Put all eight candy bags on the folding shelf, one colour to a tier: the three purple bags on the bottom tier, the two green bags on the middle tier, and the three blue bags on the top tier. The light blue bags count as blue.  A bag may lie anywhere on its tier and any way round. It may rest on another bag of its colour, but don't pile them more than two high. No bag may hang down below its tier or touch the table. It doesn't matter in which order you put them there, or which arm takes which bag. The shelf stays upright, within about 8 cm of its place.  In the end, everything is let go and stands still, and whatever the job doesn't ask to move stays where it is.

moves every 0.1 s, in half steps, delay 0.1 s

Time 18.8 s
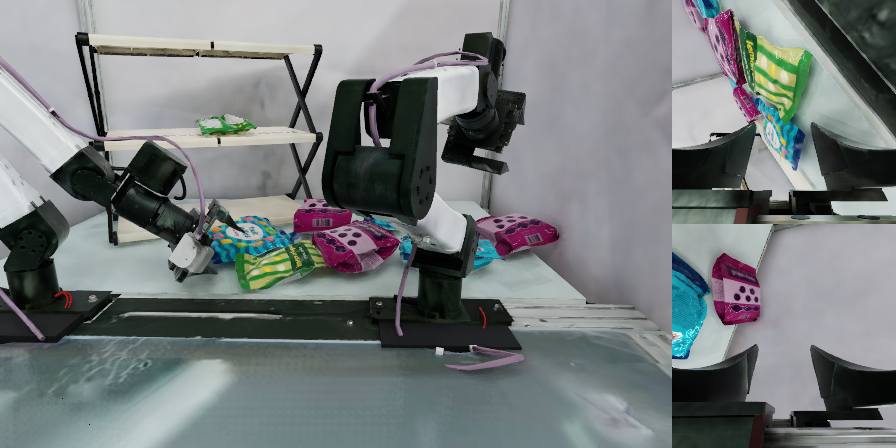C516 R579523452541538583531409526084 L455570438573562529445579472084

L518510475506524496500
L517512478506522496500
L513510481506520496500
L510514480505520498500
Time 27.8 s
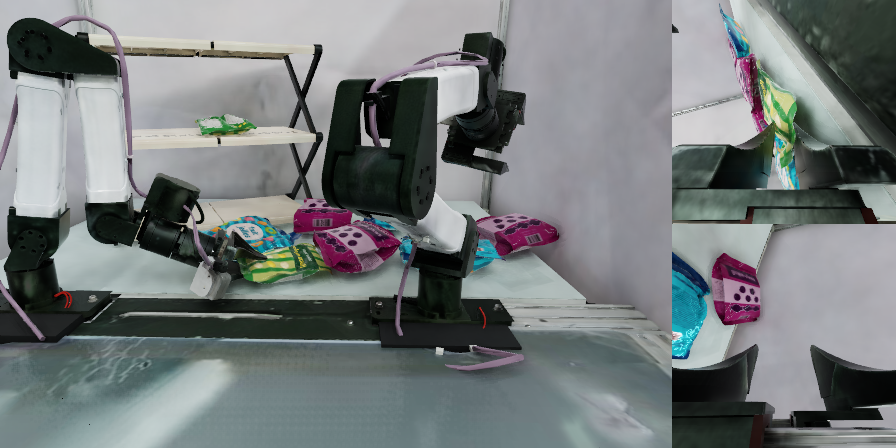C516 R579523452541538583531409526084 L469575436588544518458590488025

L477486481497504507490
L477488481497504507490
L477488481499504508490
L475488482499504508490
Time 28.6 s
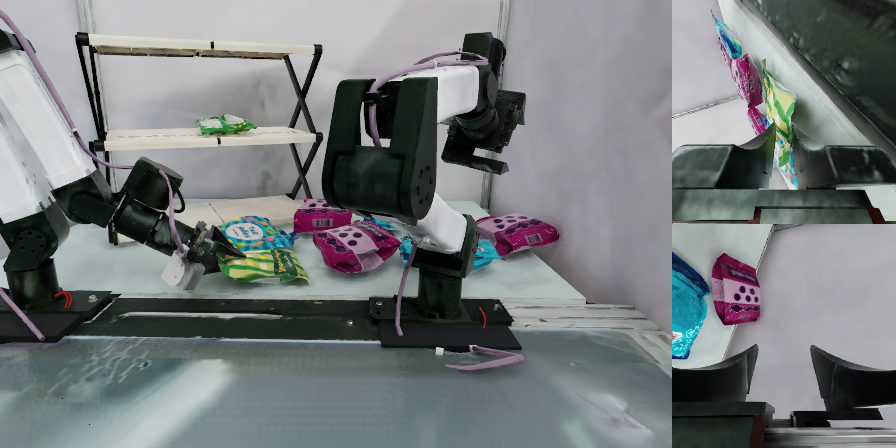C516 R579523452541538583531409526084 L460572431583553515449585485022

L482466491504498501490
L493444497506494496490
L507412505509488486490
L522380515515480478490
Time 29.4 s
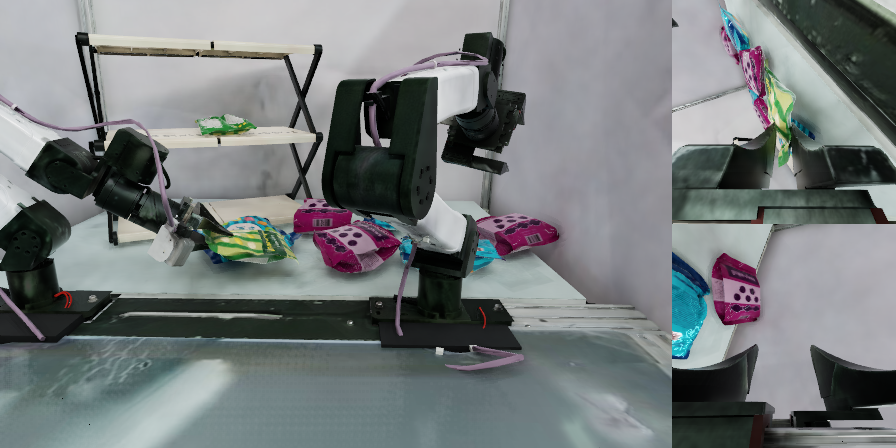C516 R579523452541538583531409526084 L456561429581554524449584483020

L522402525513484471490
L528410517511492470490
L529416515511494472490
L532416512511496470490
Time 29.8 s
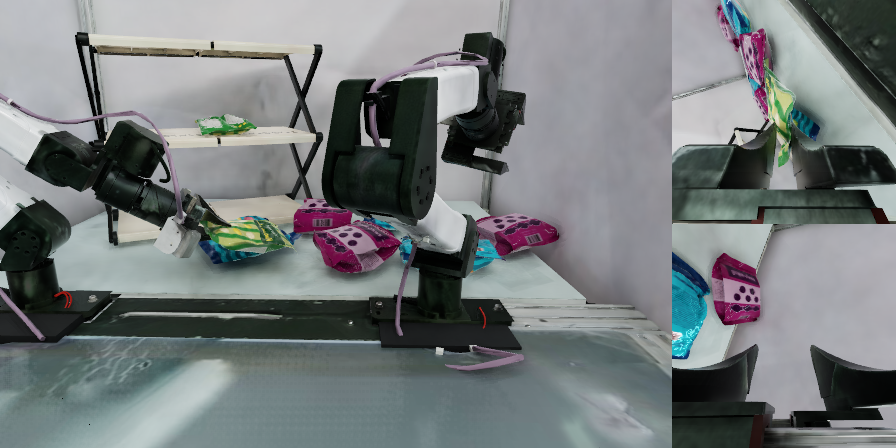C516 R579523452541538583531409526084 L455558432579554531450584481020

L534414511511498470490
L534414511509498469490
L535414509509500469490
L535414509509500469490
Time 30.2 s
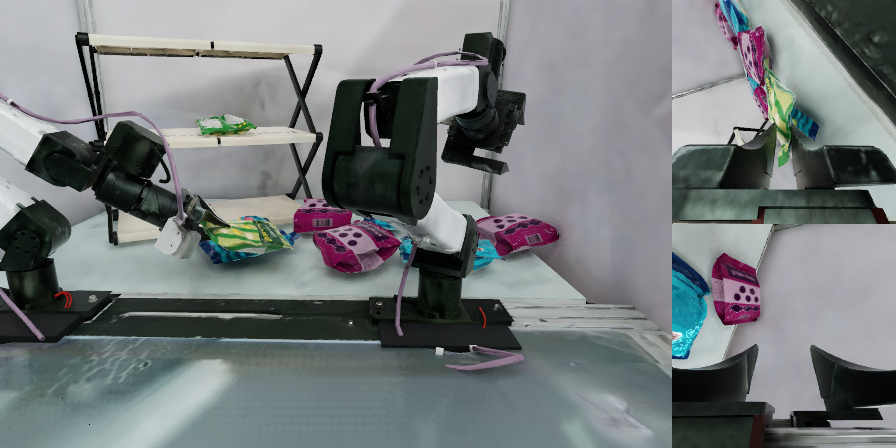C516 R579523452541538583531409526084 L455558432578554532450584481020

L536412507510500467490
L538412508510500467490
L538412508510500467490
L537412510510500467490
L537412510510500467490
L537412510510500467490
L538412508510500467490
L538412508510500467490
L536416507509500469490
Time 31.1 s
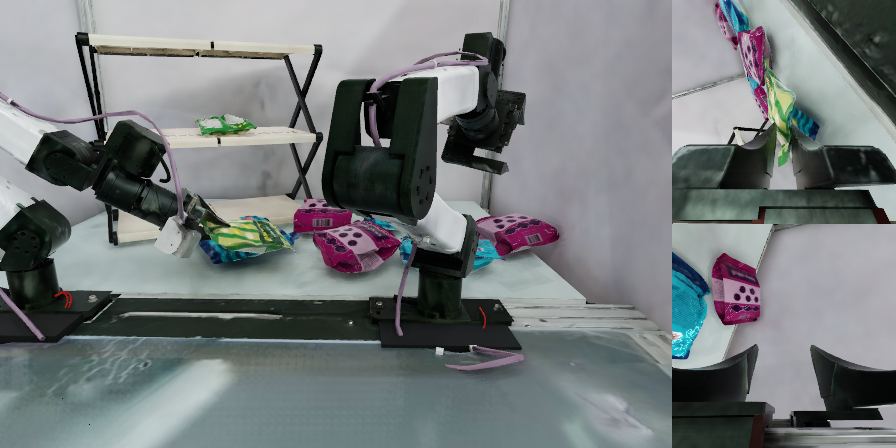C516 R579523452541538583531409526084 L455558432578554532450584481020

L531424507509500471490
L530426507511500472490
L530426507511500472490
L530426507511500472490
L529428509511500472490
L529428509510500474490
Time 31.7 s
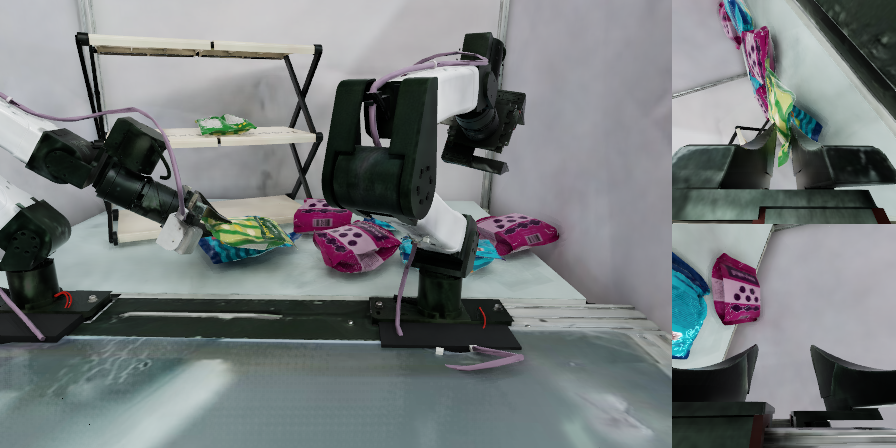C516 R579523452541538583531409526084 L455557432579552532451585481020

L530432507508500473490
L526438505508500478490
L524444505508500478490
L523446507508500479490
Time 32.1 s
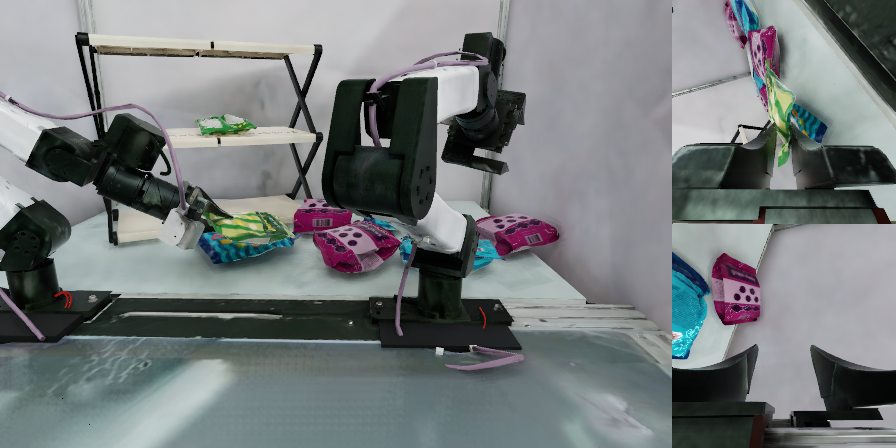C516 R579523452541538583531409526084 L456554433580550532453587482019

L523446507508500479490
L523446507508500479490
L518418526512490474490
L512388547516478470490
L499356570519464467490
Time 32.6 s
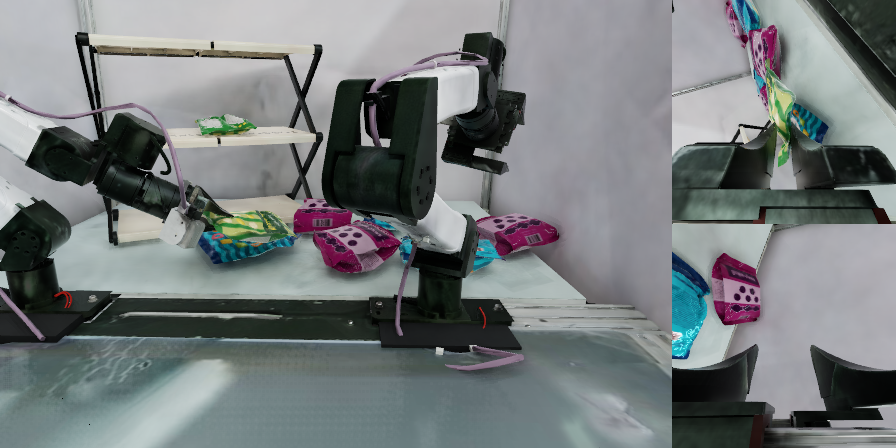C516 R579523452541538583531409526084 L457553433580549534455587482019

L484340588522452465490
L465344598521446467490
L451354601521442472490
L435364600521442474490
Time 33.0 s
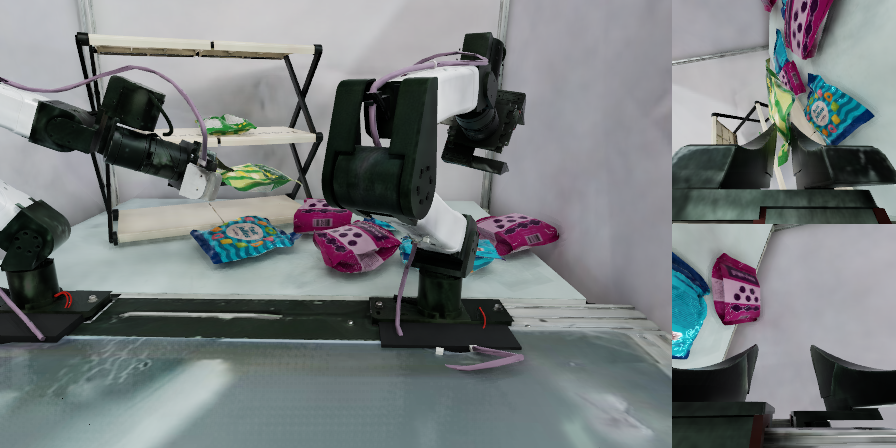C516 R579523452541538583531409526084 L456534444577535553470594482019

L425364598520442475490
L412368597520442475490
L403372598519442477490
L393384597518442479490
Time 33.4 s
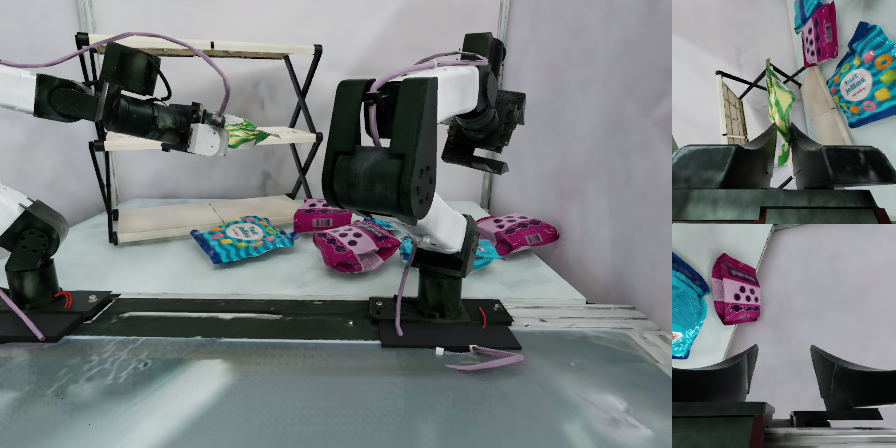C516 R579523452541538583531409526084 L445518459561525575482597482019

L388394595518442481490
L384412593516444485490
L383426595514446486490
L385448596511446487490
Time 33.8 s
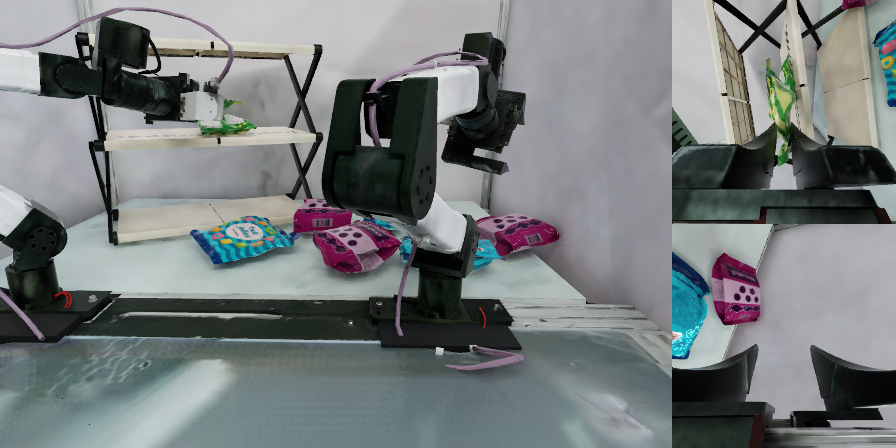C516 R579523452541538583531409526084 L428506474536518591494598483019

L391462596509448486490
L411484595507452486490
L424500595509456482490
L443510590511462483490
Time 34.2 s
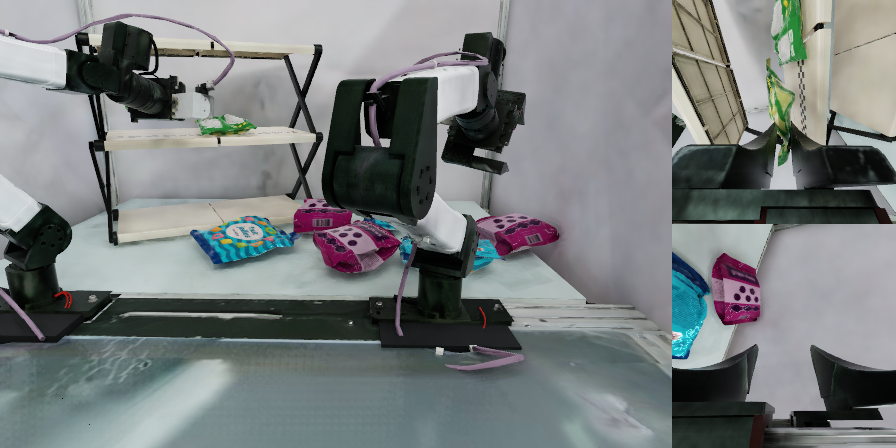C516 R579523452541538583531409526084 L410509489507523597498597477019

L451514584513464481490
L468506569515470482490
L478500558519476484490
L484498543516482487490
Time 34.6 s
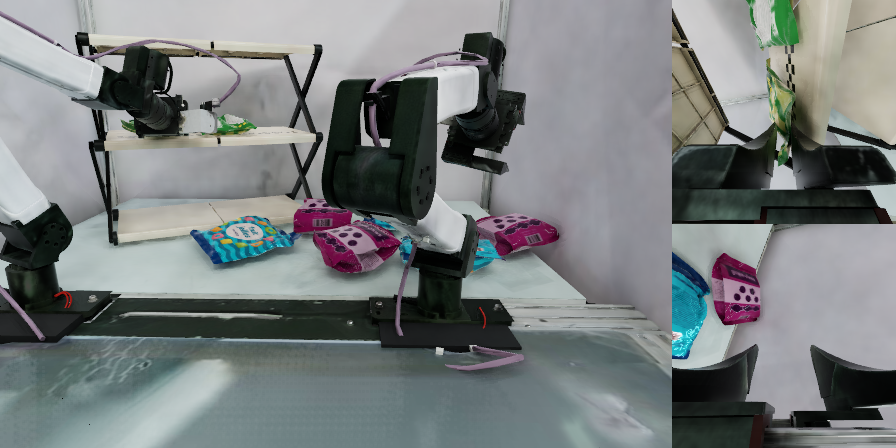C516 R579523452541538583531409526084 L404518500492526596504596474019

L485504535512488490490
L487504523507492492490
L490502515505494493490
L492504510504496495490
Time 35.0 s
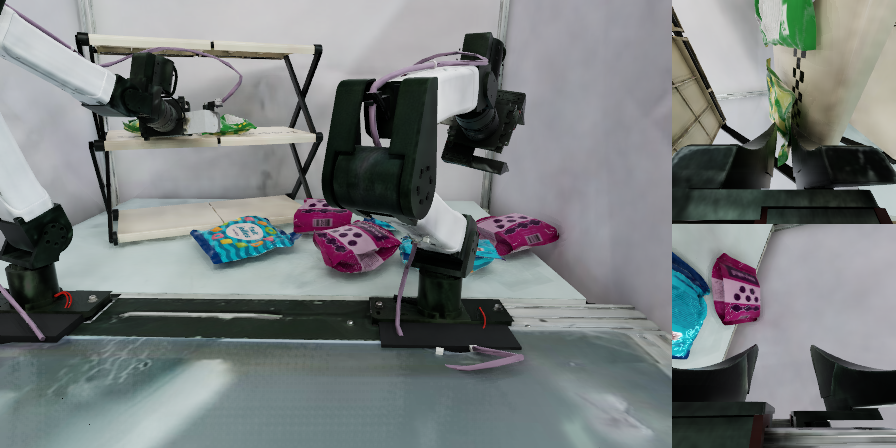C516 R579523452541538583531409526084 L402518505488522597508597479019

L493506508
L493506506501496496514
L493508506501496496505
L493508506501496498515
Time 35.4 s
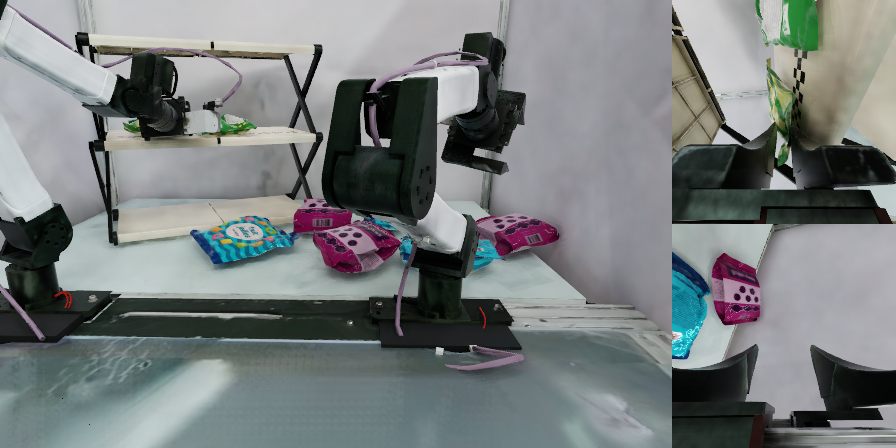C516 R579523452541538583531409526084 L402518505487522597509597479023

L493508506501498498507
L493506506501498498518
L496514505498500499513
L496516505496500499509
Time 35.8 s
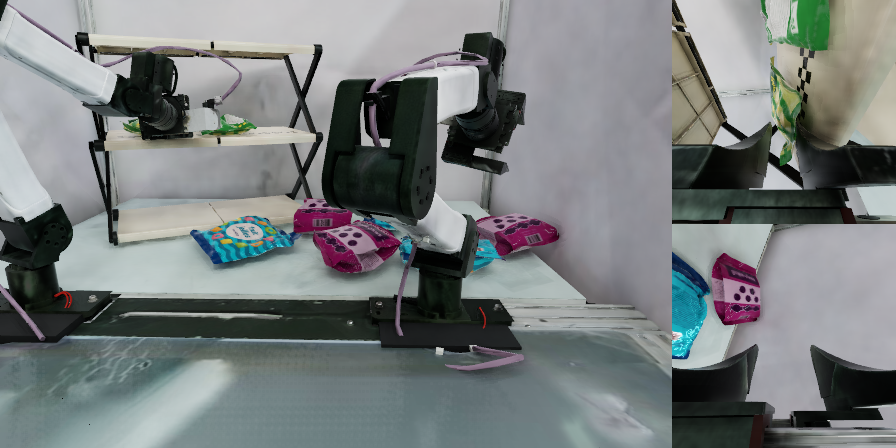C516 R579523452541538583531409526084 L402517505486520597510598482038

L497526503494500500500
L497526503494500500500
L497526503494500500500
L497526503494500500500
L497526503494500500500
L497526503494500500500
L497526503494500500500
L497526503494500500500
L497526503494500500500
L497526503494500500500
L497526503494500500500
L501518475496500500510
L506510449497500501510
L509512420496500500517
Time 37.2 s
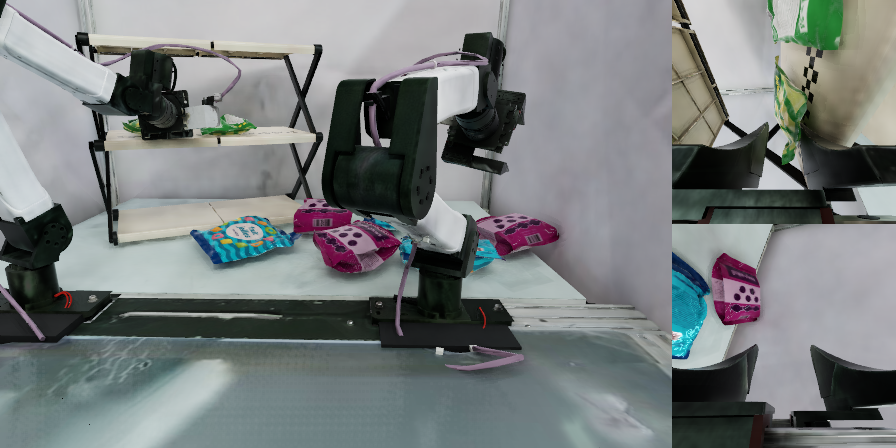C516 R579523452541538583531409526084 L402515505486518597511598483048

L512520400494500504510
L508516398495498502507
L513528407492506505510
L520540413487514506509
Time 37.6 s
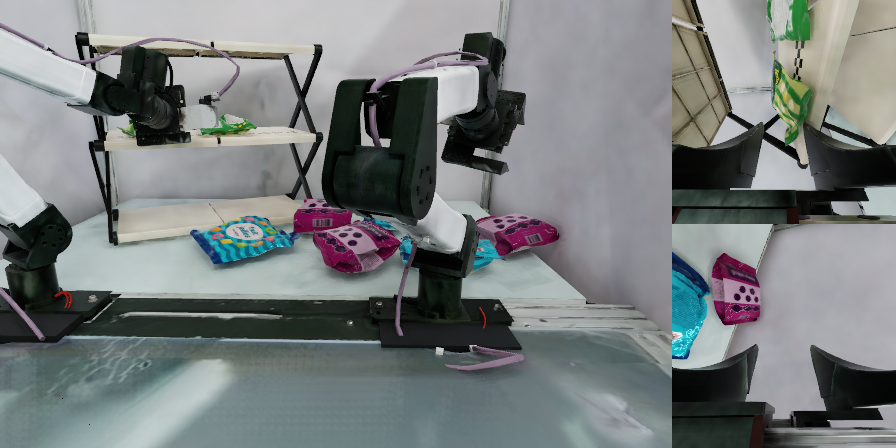C516 R579523452541538583531409526084 L405515492490519598511598483061

L519548432485516507507
L527558446484522509509
L533560457485528507509
L533556468488526504507
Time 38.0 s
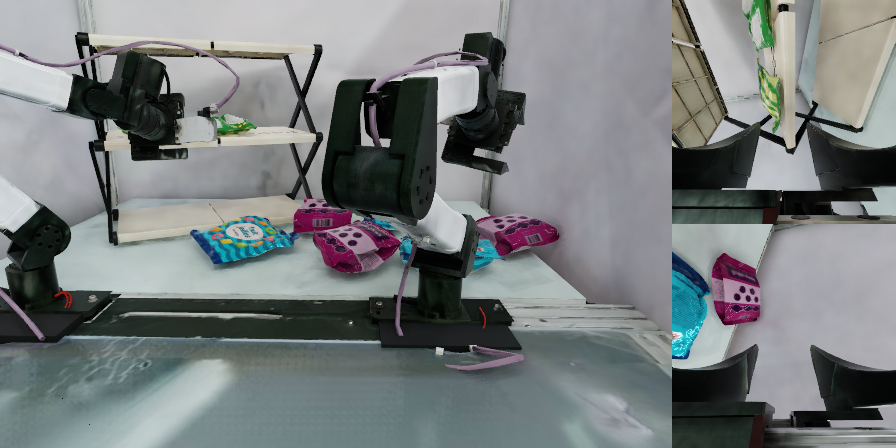C516 R579523452541538583531409526084 L409522481499526596505596474074

L544558469488532504508
L554558471489536502507
L551552472489536500505
L554554469489538500500
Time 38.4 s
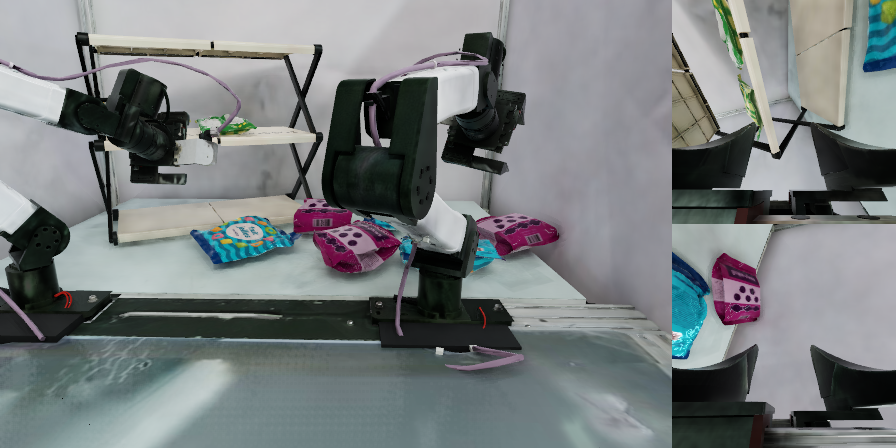C516 R579523452541538583531409526084 L414533476510535593497594465084

L557554468489540500500
L554548471491536501500
L557552468490540503500
L558550464490542503500
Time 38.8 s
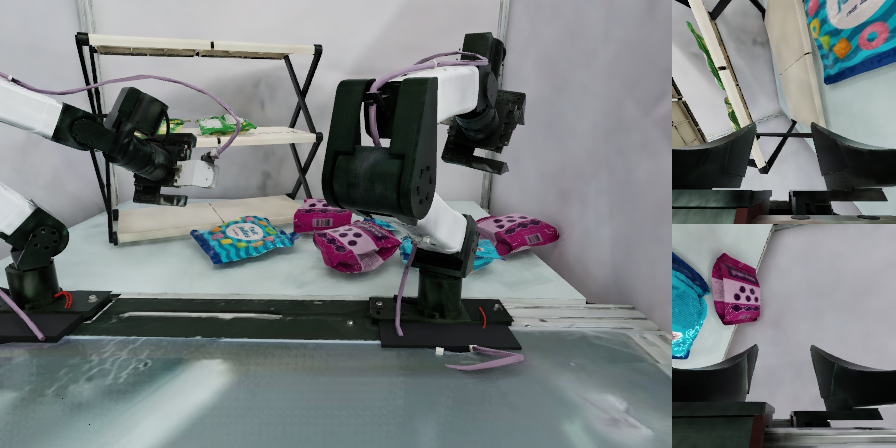C516 R579523452541538583531409526084 L420543471524544587489590458084

L553544466493538502500
L556544463493542502500
L559542462493544502500
L555534467496540500500
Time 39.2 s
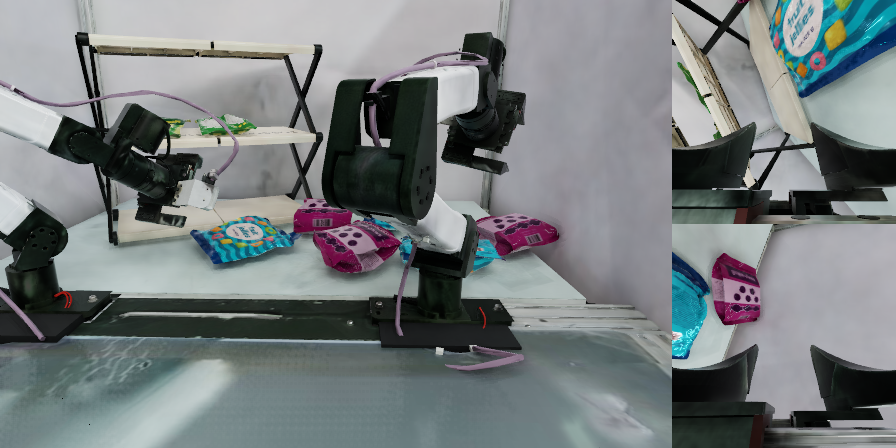C516 R579523452541538583531409526084 L425553466536553577479585452084

L559536462496542500500
L562540459495544502500
L554532465496540500500
L554534465495540502500
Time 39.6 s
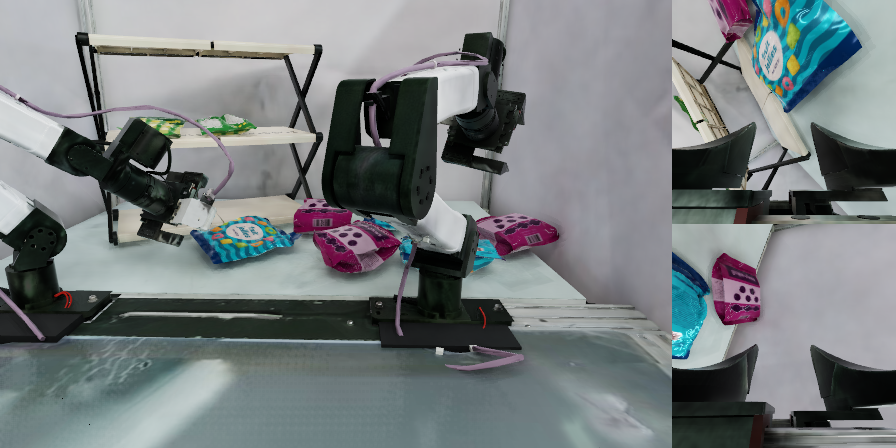C516 R579523452541538583531409526084 L431562460545560566468580450084

L552528470498538499500
L552528470498538499500
L543518476501530498500
L542508484504526495500
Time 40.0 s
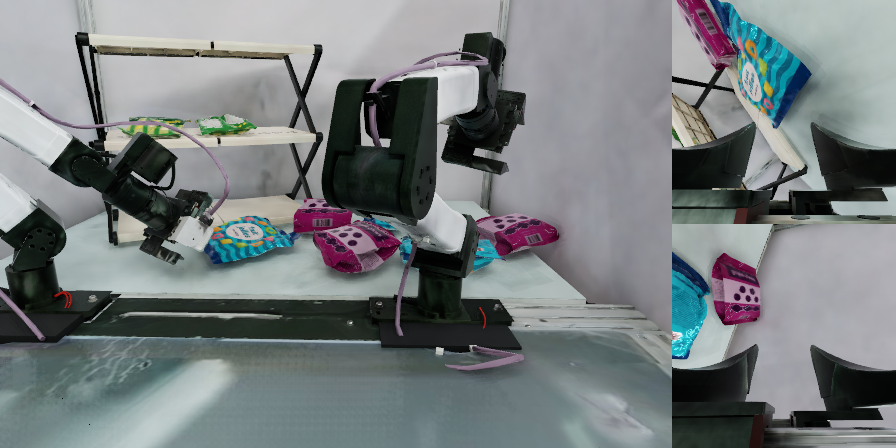C516 R579523452541538583531409526084 L434570455551567555457575449084

L541504492507522494500
L536508494507522494500
L533506497507520494500
L533498497507518492500
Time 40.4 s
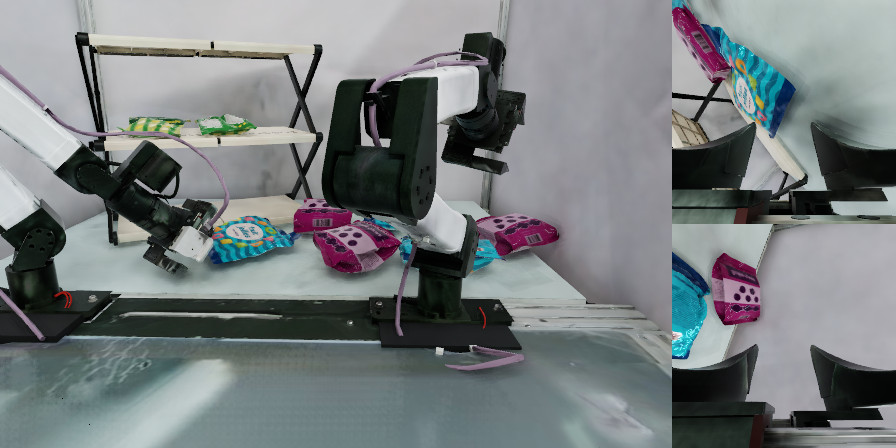C516 R579523452541538583531409526084 L437573453553568550453573450084

L530504494504518495500
L524510492503518497500
L521516489501516498500
L516516487500514500500
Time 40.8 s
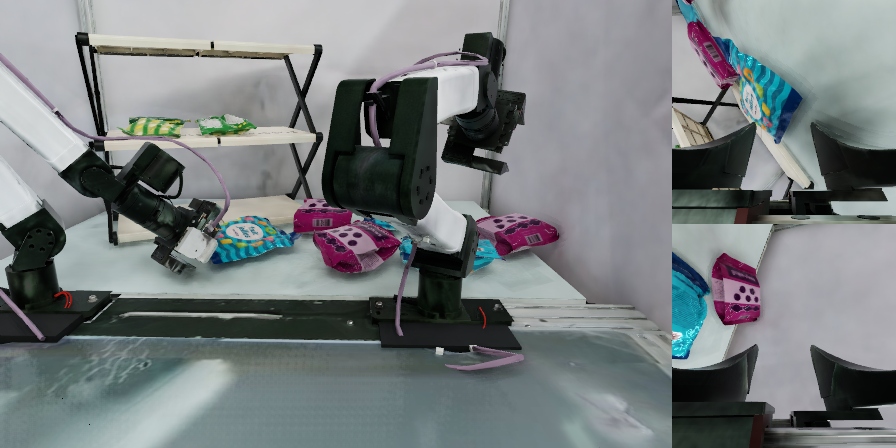C516 R579523452541538583531409526084 L440573454557566549453575454084

L510516485499512502500
L504518482497512501500
L500518483497510503500
L499518485497510503500
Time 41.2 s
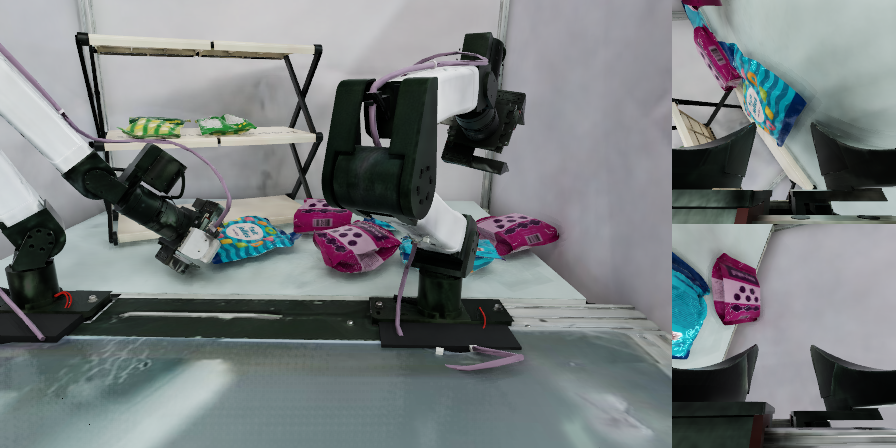C516 R579523452541538583531409526084 L442573455559565549453576456084

L501518481497510503500
L501518481497510503500
L501518481497510503500
L500518483497510503500
L507510488500510500500
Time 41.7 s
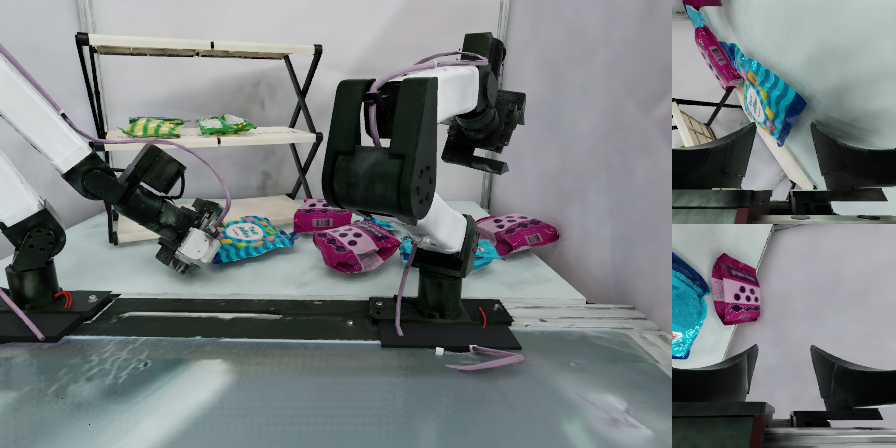C516 R579523452541538583531409526084 L442573455559564549453577456084

L513502494501508496500
L518502498505508493500
L523502502506506489500
L526502505509506486500
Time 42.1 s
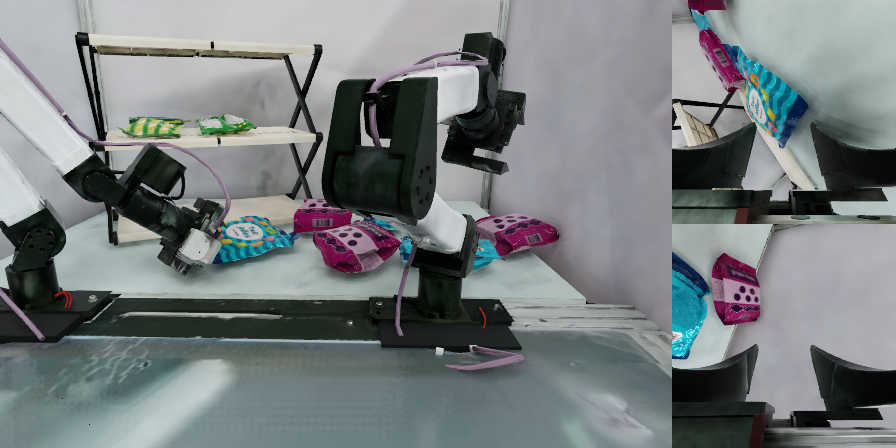C516 R579523452541538583531409526084 L443573455561562550454578458084

L525502507510506485500
L523506507510504485500
L521508506508504484500
L522510504508504484500
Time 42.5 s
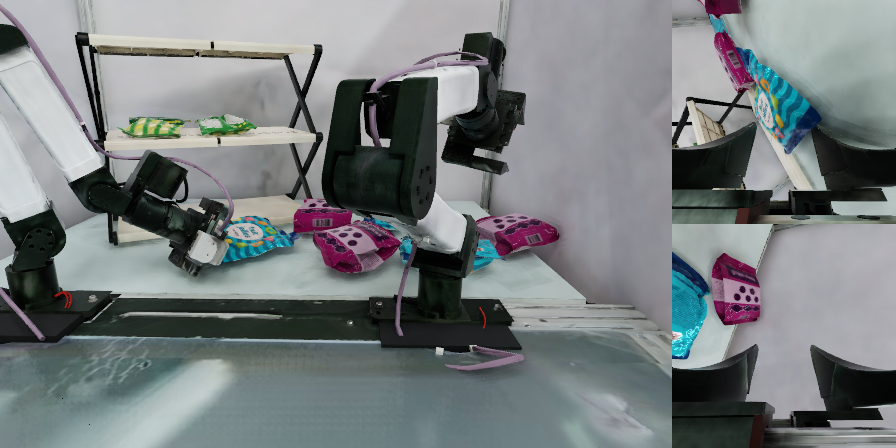C516 R579523452541538583531409526084 L447572458565554553459584464083

L519512505507504486500
L518512503505504487500
L518512503505504487500
L516512502502504488500
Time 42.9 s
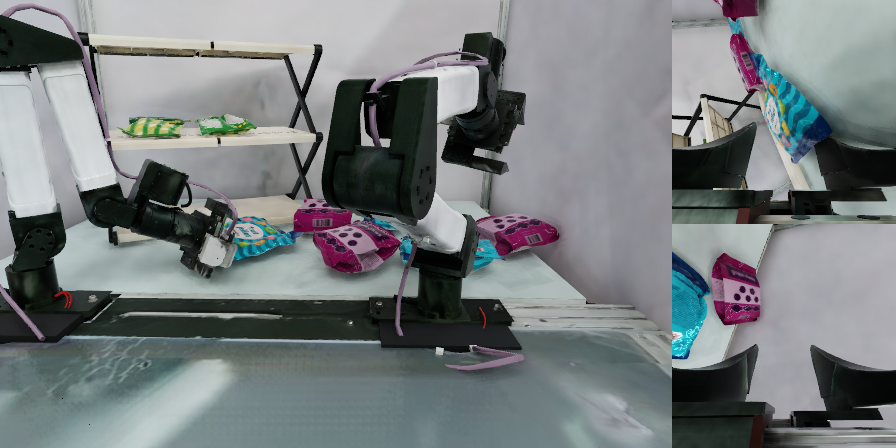C516 R579523452541538583531409526084 L451572460570544556467590471083

L513514500502502490500
L507512498500502496460
L500516494496502499460
L500510494496502500460
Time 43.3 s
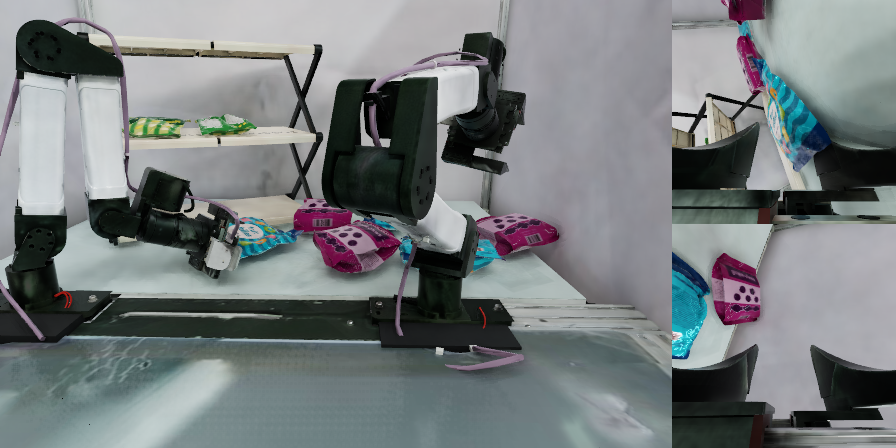C516 R579523452541538583531409526084 L453574461572541557469591473060

L506486500503502493460
L509480504504502491460
L506490500501502496467
L501504498497502501475
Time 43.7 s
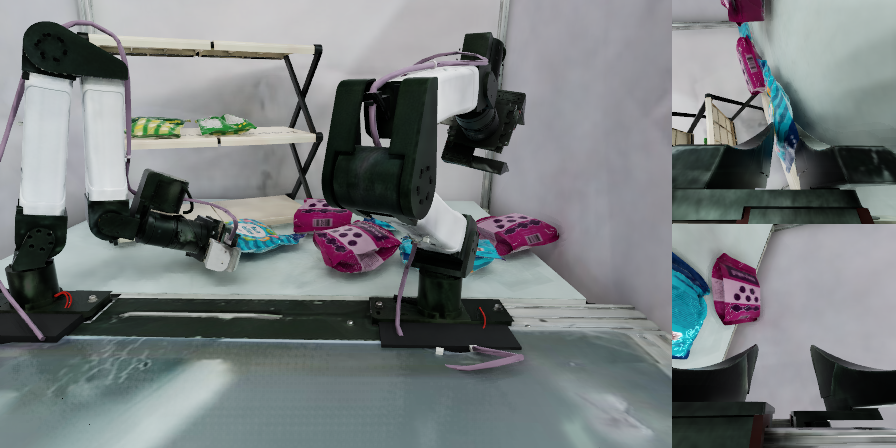C516 R579523452541538583531409526084 L453573461573539557472592474026

L501504498497502501477
L501504498497502501478
L501504498497502501478
L503468497503498497490
L507430494510496491490
L512386490517492483490
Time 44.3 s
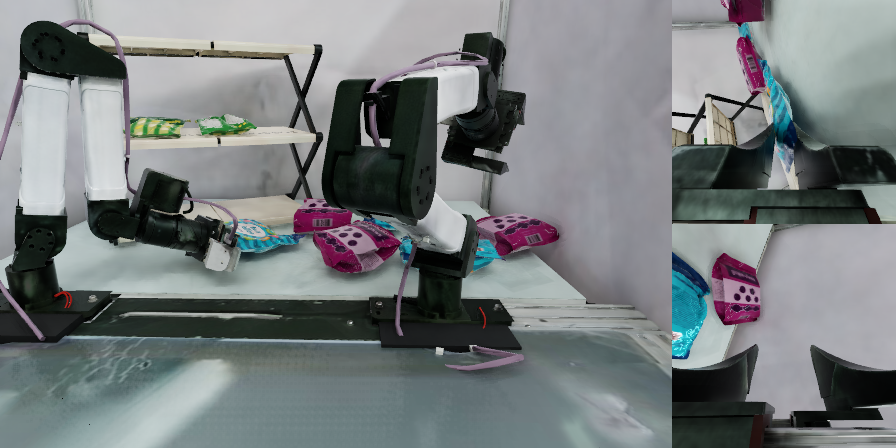C516 R579523452541538583531409526084 L453573461573540556471592473023

L522348491529488474490
L527318495538480467490
L530292505544474461490
L526316521540474462490
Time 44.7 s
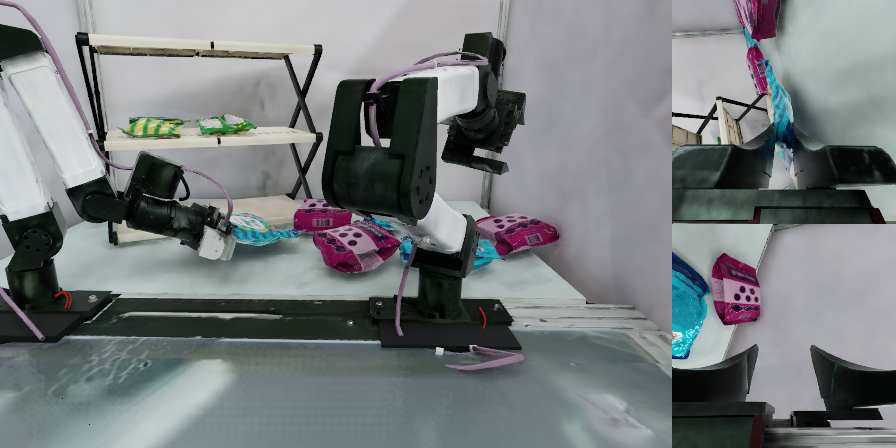C516 R579523452541538583531409526084 L454564454573539555470592474022

L519344530535476464490
L509378533529478468490
L503398531525480473490
L509394527525484469490
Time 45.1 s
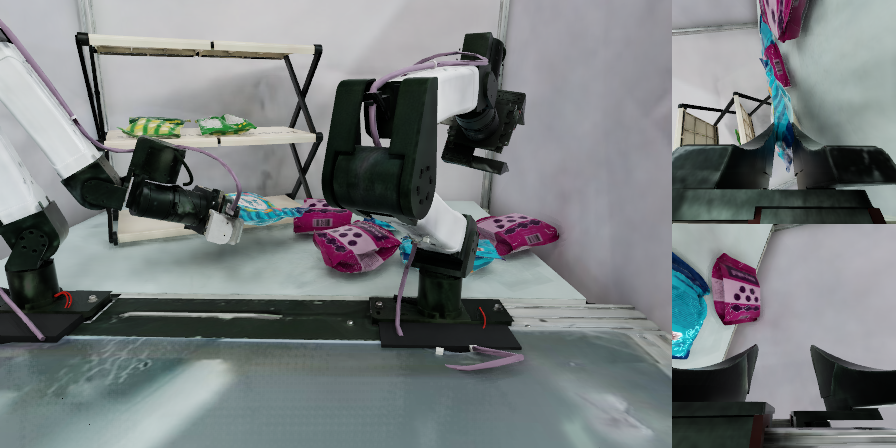C516 R579523452541538583531409526084 L456556454572534561473594479021

L516388525526488465490
L519384524527488463490
L519384524527488463490
L519384524527488463490
L519384524527488463490
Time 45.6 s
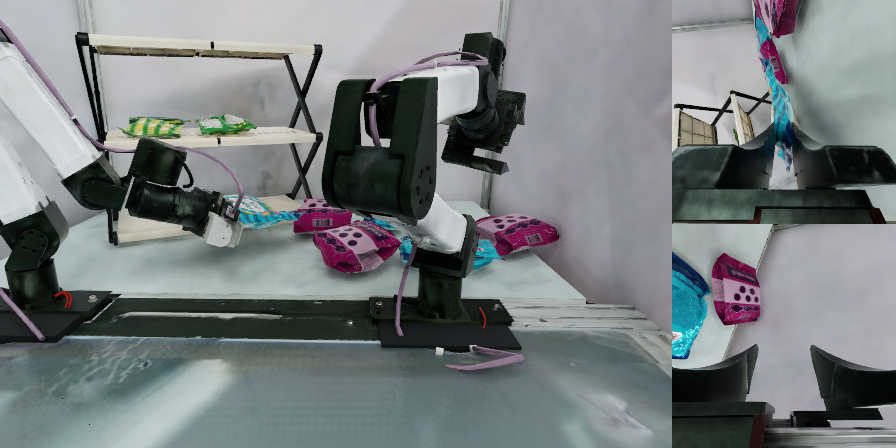C516 R579523452541538583531409526084 L455557454570536562471593478021

L519384524527490463490
L519384524527490463490
L519386524527490463490
L520386520526492465490
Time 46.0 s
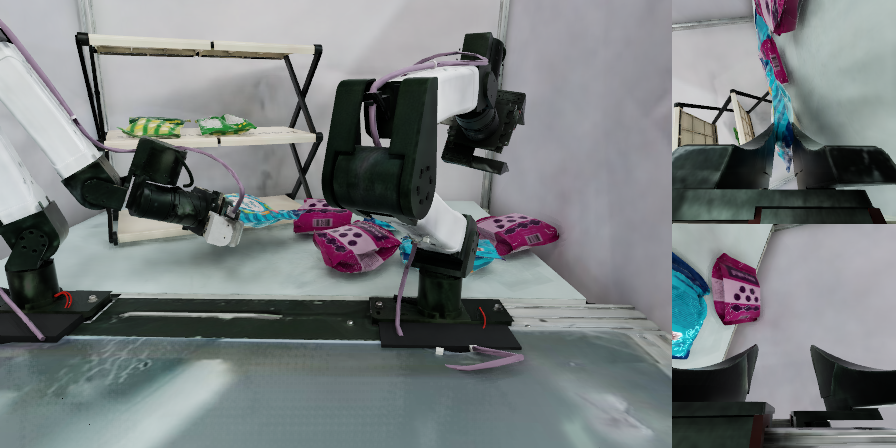C516 R579523452541538583531409526084 L455557454570536562472593478021

L520388520524492464490
L522388521524492464490
L520388520524492464490
L520390520524492464490
L518392520524492464490
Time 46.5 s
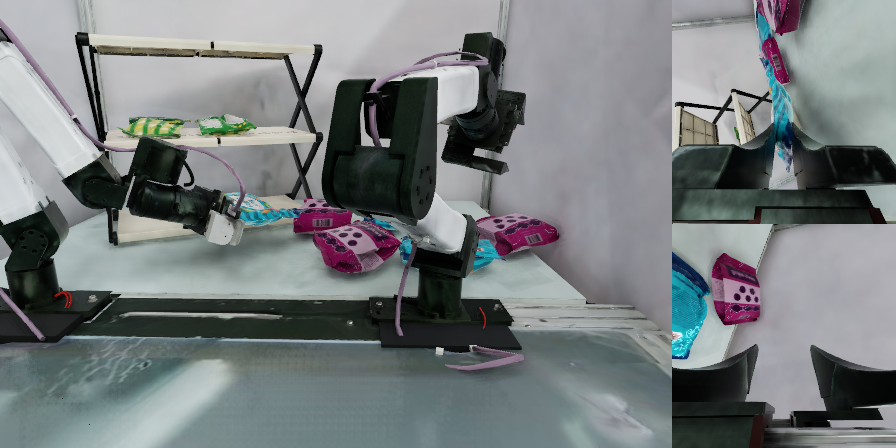C516 R579523452541538583531409526084 L455556455570535563472594479021

L518392520524492464490
L518392520524492464490
L518392520524492464490
L518392520524492464490
L518396520523492466490
L516406514521494467490
L512426509517498472490
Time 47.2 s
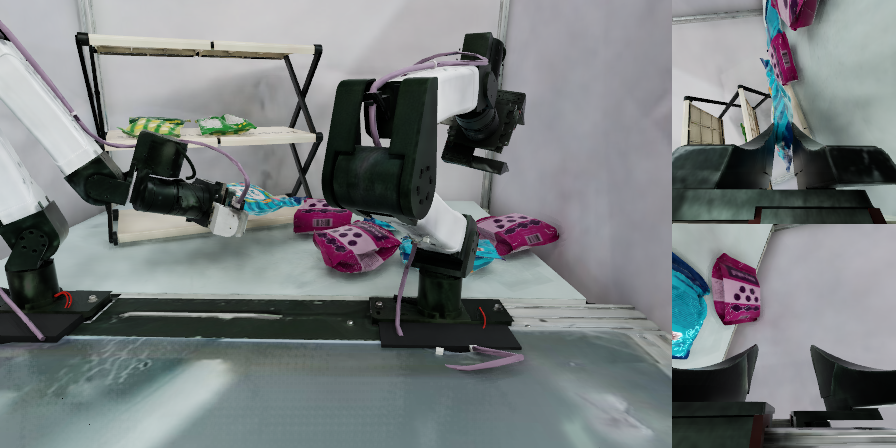C516 R579523452541538583531409526084 L456551457569529566477596482021

L509448504512500479490
L508458501509502482490
L508460501509502482490
L508460501507502481490
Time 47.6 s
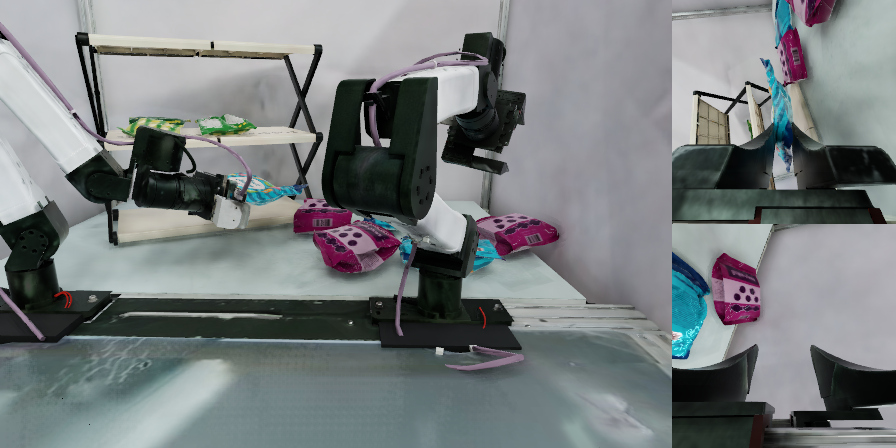C516 R579523452541538583531409526084 L456548457569525568480597485021

L511428487513498481490
L514394473517492483490
L513354460525486486490
L509332459526480488490
L493336467527472497490
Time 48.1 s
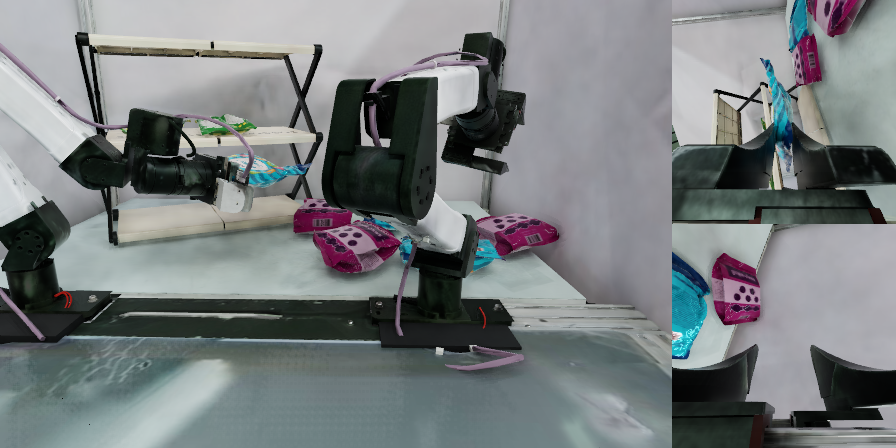C516 R579523452541538583531409526084 L460534452570516570485599492021

L479354475523464507490
L470368482522462515490
L467372486521460518490
L461370496519458518490
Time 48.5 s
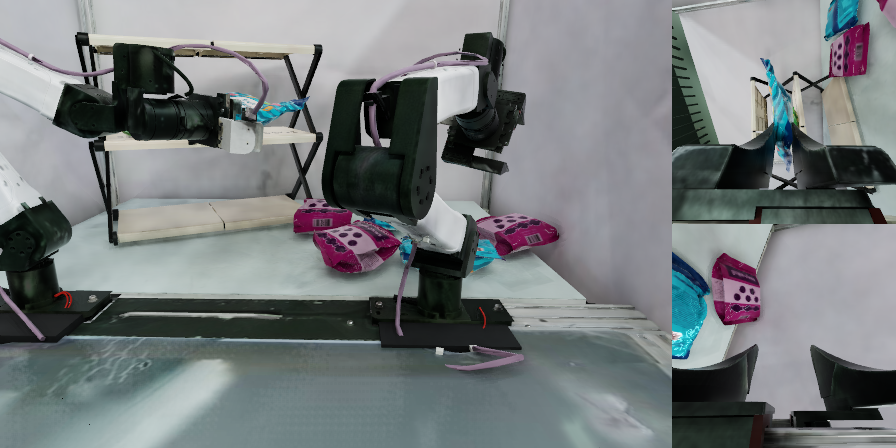C516 R579523452541538583531409526084 L460508446561505579489599502021

L459368502516458519490
L454378515513458522490
L455390524510458525490
L446406542505458526490
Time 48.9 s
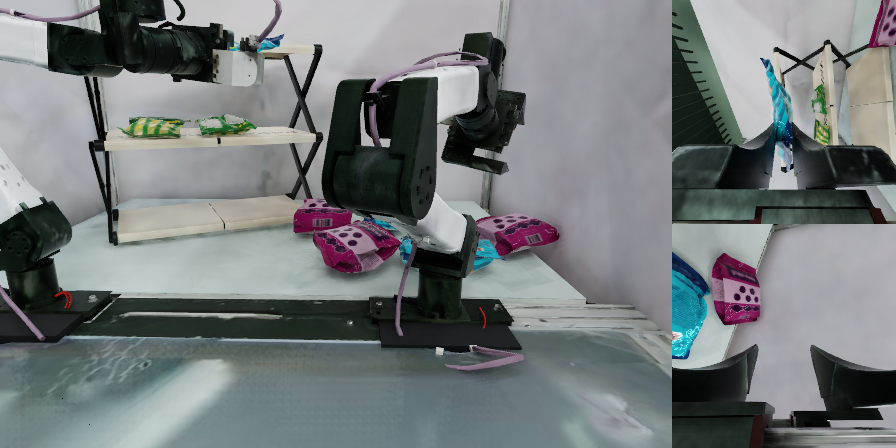C516 R579523452541538583531409526084 L452482447542498591491599507021

L442418557503458527490
L436436574497458525490
L435448582493462523490
L438468592489466519490
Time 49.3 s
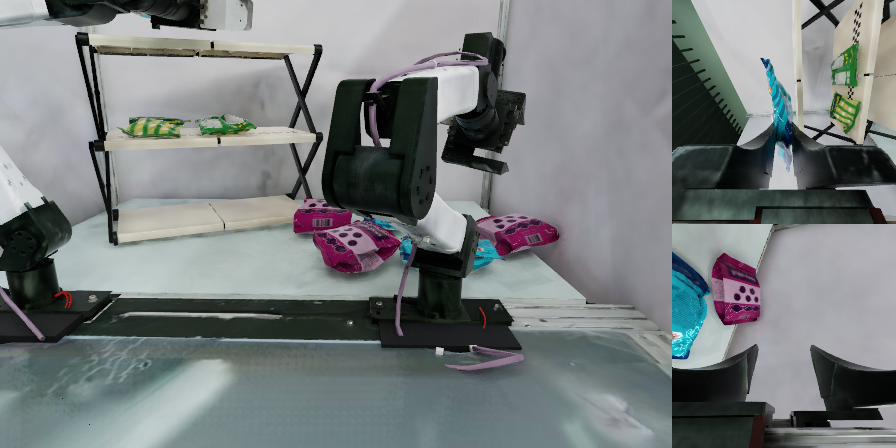C516 R579523452541538583531409526084 L438464455516497599490599504021

L441484600484470515490
L445502607479474509490
L453514615476478506490
L455530620474482501490
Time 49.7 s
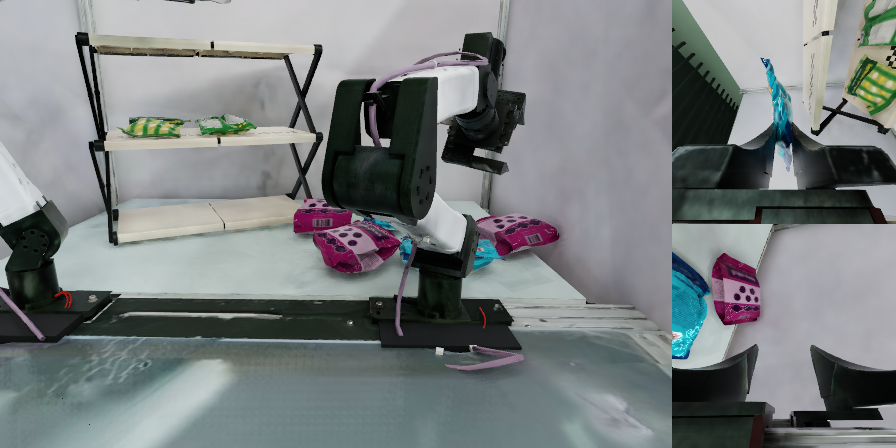C516 R579523452541538583531409526084 L420453469488500599493600499021

L454540624473482498490
L454550624473484492490
L454554624474484488490
L459558615477486487490
